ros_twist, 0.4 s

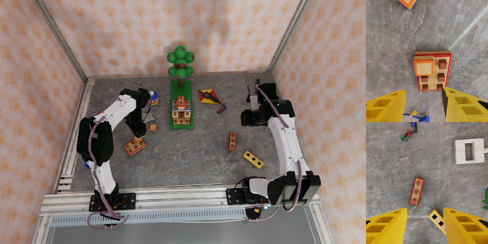R 268 -311 217, 40 0 -92, 0 -100 0, 42. L 304 206 89, -10 14 -98, -82 -58 0, 41. Camera -175 4 956, 52 -3 -85, -5 -100 0

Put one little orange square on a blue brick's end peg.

right_twist: {linear: {x: -0.002, y: 0.003, z: 0.000}, angular: {x: 0.00, y: 0.01, z: 0.01}}
right_gripper: {position: 0.041}
left_twist: {linear: {x: -0.003, y: 0.004, z: -0.053}, angular: {x: 0.02, y: 0.01, z: 0.00}}
left_gripper: {position: 0.042}
